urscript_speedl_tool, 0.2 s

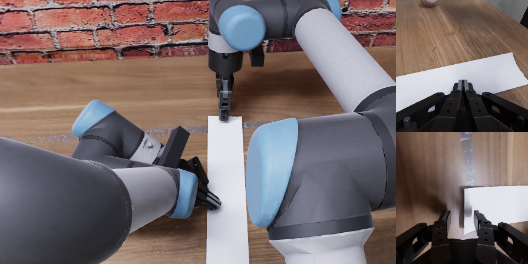R 59 767 707, 0 96 -27, -2 -27 -96, 36. L 26 772 460, 76 61 -22, -28 0 -96, 1. Camera 799, 0 77 64, 100 0 0

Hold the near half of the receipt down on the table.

speedl(in_tool([0.000, -0.003, 0.009, 0.00, 0.00, 0.00]), a=5) # right
rq_move(147) # right
speedl(in_tool([-0.009, 0.000, 0.007, 0.00, 0.00, 0.00]), a=5) # left
rq_move(254) # left
